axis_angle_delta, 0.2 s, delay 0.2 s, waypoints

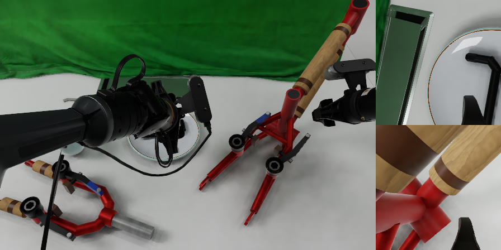R 455 -292 111, 59 9 -80, 18 -98 2, 48. L 437 57 99, 62 -16 -77, -77 -26 -58, 40. Camera 33 40 536, 67 -3 -75, 0 -100 3

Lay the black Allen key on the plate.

right position: 0.0 0.0 0.1; rotation: 0.63 -0.67 -0.38 0.1; gripper: 4.9
left position: -0.2 0.1 0.4; rotation: 0.55 0.56 0.63 0.5; gripper: 4.0
